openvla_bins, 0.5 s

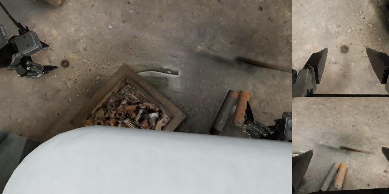R 259 8 969, -3 -68 73, 100 -4 0, 101. L -232 -98 1149, 52 -6 85, 42 89 -19, 59. Camera 1197, 0 -21 -98

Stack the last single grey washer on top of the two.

done
